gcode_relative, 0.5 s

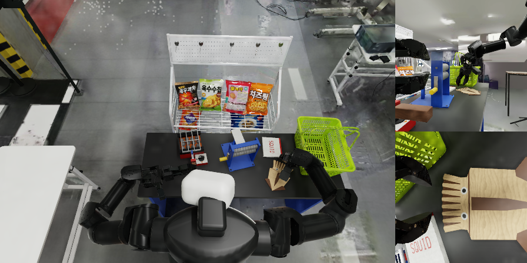R 488 -495 25, 36 -20 -91, 49 87 0, 56. L 353 71 198, 26 -97 0, 0 0 -100, 24. Camera -124 31 1322, 53 2 -85, 3 -100 -1

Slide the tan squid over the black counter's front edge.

T1 G91 G1 X1.6 Y-0.4 Z-18.7 A0.0 B0.0 C0.0 S56.6
